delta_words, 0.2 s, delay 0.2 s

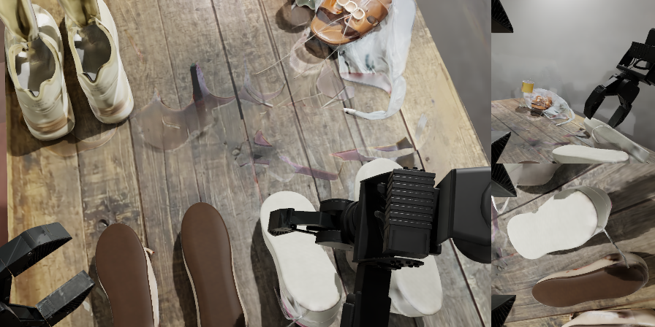R 82 795 235, -32 93 19, -94 -34 10, 108. L -182 664 182, 74 15 65, 3 97 -25, 108. Camera 964, 0 92 40, 100 0 0

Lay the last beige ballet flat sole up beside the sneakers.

done
